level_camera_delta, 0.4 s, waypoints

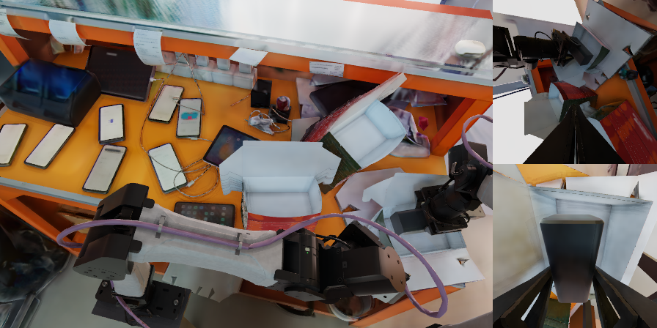R 438 711 319, 3 99 14, 13 13 -98, 53. L 228 567 216, 62 53 57, -41 85 -35, 0. Camera 812, 0 83 56, 100 0 0

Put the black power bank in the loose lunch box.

R491516488494501498459
